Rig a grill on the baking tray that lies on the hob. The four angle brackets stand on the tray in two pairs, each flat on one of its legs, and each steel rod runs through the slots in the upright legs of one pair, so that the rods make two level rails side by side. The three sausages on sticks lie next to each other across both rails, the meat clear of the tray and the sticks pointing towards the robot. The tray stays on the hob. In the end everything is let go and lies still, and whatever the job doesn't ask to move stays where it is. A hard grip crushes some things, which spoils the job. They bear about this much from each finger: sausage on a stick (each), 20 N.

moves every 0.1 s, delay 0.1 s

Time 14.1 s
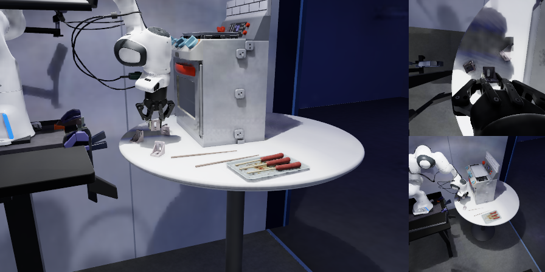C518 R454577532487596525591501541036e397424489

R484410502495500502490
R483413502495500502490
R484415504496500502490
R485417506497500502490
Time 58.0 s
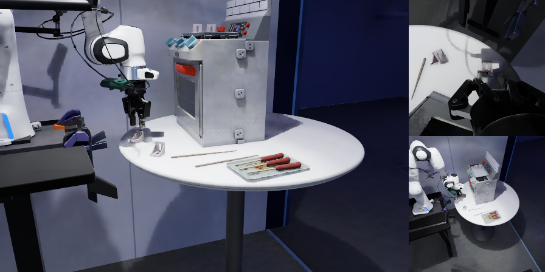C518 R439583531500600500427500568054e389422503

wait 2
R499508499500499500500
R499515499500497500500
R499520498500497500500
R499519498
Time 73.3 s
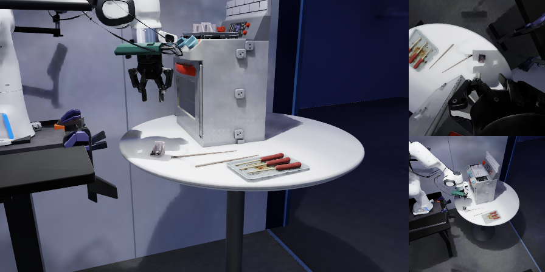C518 R460556498502600503404501527055e374412483

R505542494498507501500
R507544495498508502500
R506537497498507502500
R507535499498505502500
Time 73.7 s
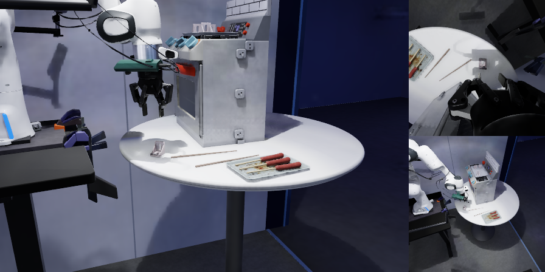C518 R460567496501600502406501533055e383416487

R508530502499504501500
R508527504499504501500
R507524505500503501500
R507520504
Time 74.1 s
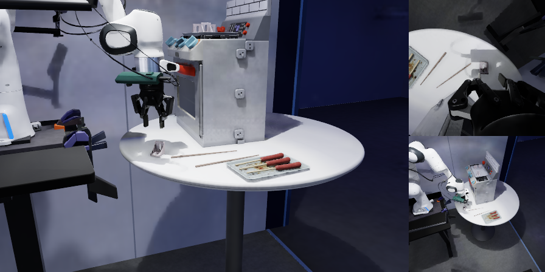C518 R460575495501600500407500536055e391419491

R507517504
R507515503500502500500
R506513503
R505513504
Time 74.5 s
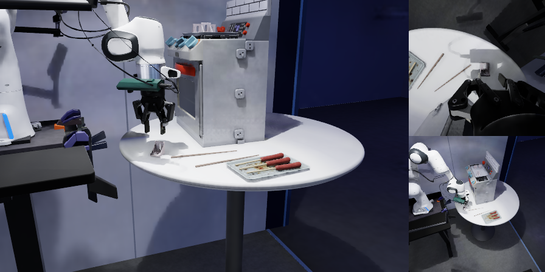C518 R461579495501600499407501537055e395422492

R505513504
R505510505
R505507504
R505505504
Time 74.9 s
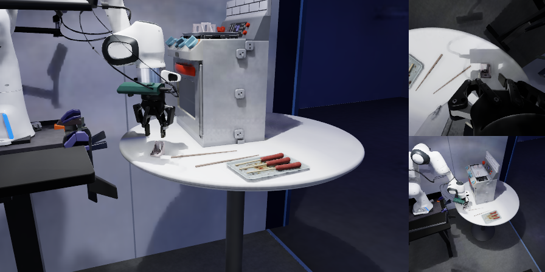C518 R461581495501600499407501538055e397423493

R505503504
R504502505
R504502505
R503502504
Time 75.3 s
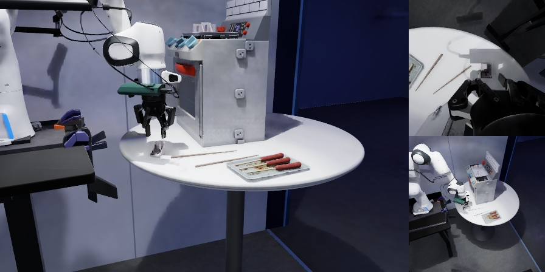C518 R461581496501600499407501538055e397424493

R502502502
R501502501
hold
hold
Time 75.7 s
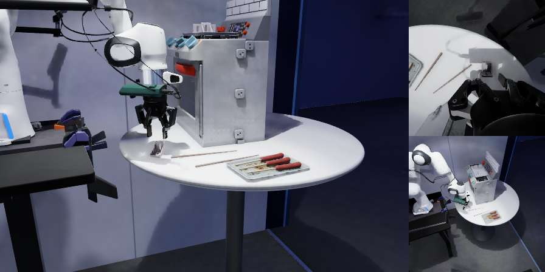C518 R462582496501600500407501538055e399424493

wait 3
R500508500
R501515500
R502520500
R503519499
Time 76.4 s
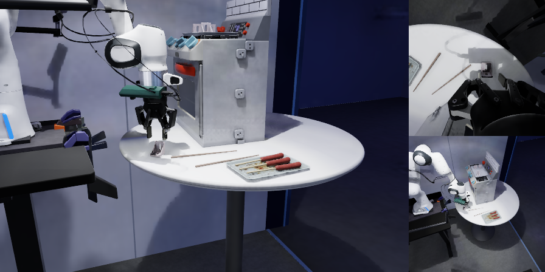C518 R462584497500600500408500539055e400426493

R504518498
R504516498
R504513499
R503509499
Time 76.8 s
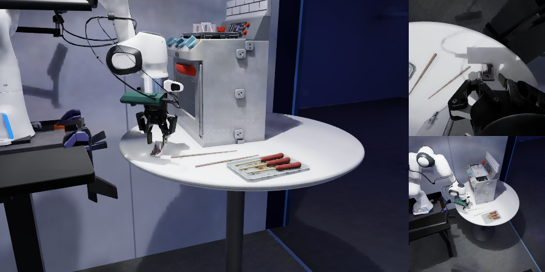C518 R462589497499600500408500539055e404429493

R503509499
R503509498
R502508498
R502508498
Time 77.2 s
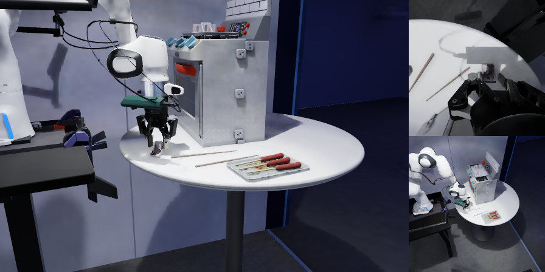C518 R462591497499600500408500540055e406430494

R502508498
R502505499
R503503499
R503502498
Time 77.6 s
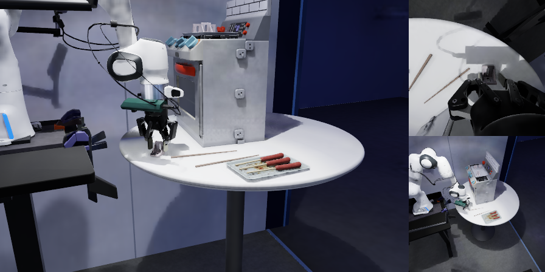C518 R462593497499600500408499540055e407431494

R503501498
R502501498500498499487
R501501499500498500487
R500501499500498500490
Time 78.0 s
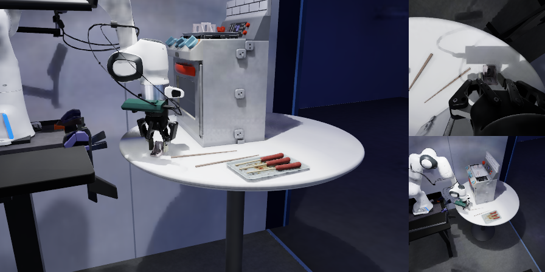C518 R463593496500600500408500538041e408432494

R500500500
hold
hold
hold
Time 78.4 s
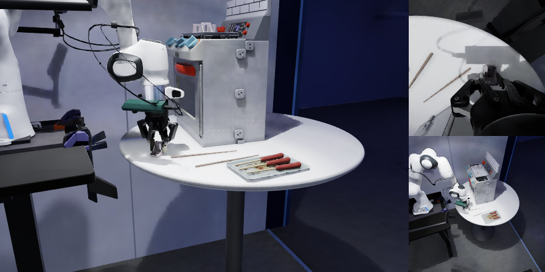C518 R463593496500600500407500537041e408432494

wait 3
R500500500500500500483
R500500500500500500483
R500500500500500500487
R500500500500500500489
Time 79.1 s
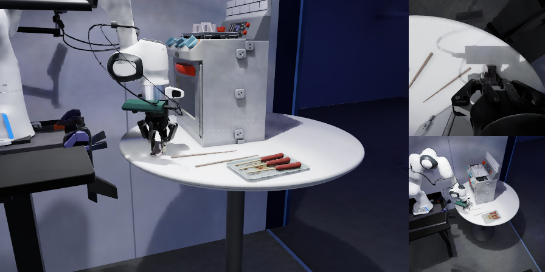C518 R463593496500600500407500537036e407431493

R500500500500500500489
R500500500500500500489
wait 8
R501482499
R501465498
R505443493501498500490
R505426488501496501490
R504414485501495502490
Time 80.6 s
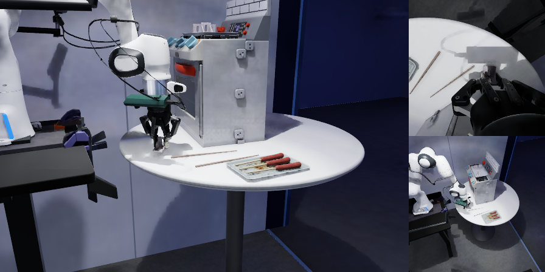C518 R467585495502600501407501536036e402427491

R503410484501494502490
R503411485501494502490
R504414487501493502490
R508417490501492502490
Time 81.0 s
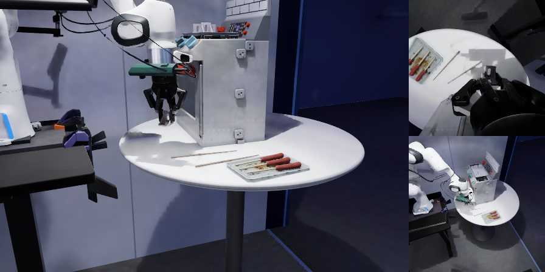C518 R472561491502600502405501531036e387417486

R511419492500492502490
R515420495500492502490
R517422497500492503490
R519423501499491503490
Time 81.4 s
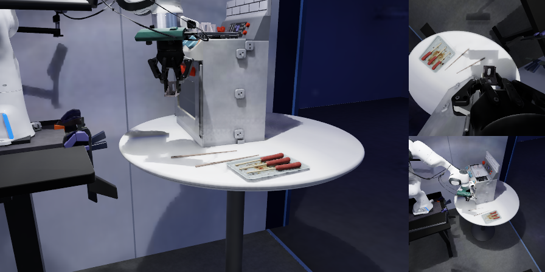C518 R478538490503600504403502524036e375413482

R521425504499491503490
R523427510499491503490
R525429516499490503490
R526432525498490503490
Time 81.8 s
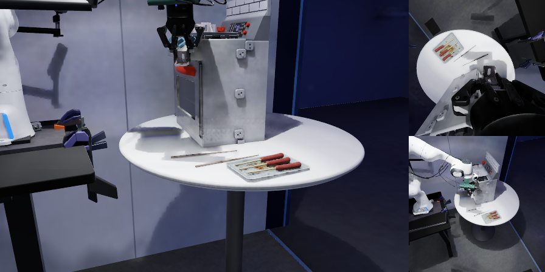C518 R486516492502600505401502515036e372412481

R528434531498489503490
R530440538498489503490
R533445542498489504490
R535452547498489504490
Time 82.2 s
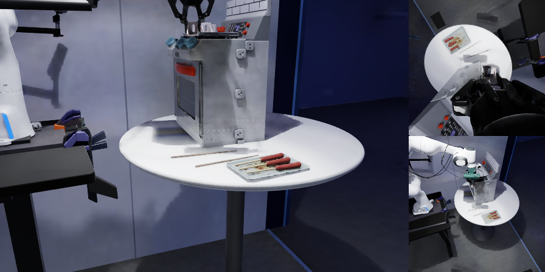C518 R494496502503600505400503504036e375413483

R536457552498488504490
R533466552498489504490
R530474550498490504490
R526479547498491504490
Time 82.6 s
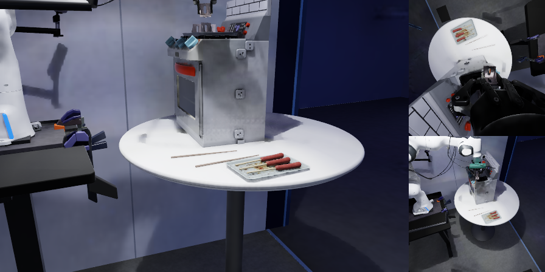C518 R503485516502600503400502493036e384416488

R519486534499494504490
R518489534499494503490
R517490537499494503490
R518490543499493503490
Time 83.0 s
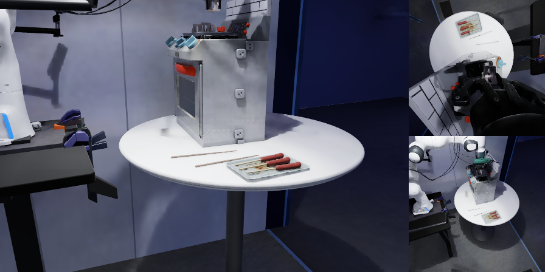C518 R509482526501600503401501486036e392421493

R514492537499494503490
R514499538499494502490
R514505540498493502490
R515509543498492502490
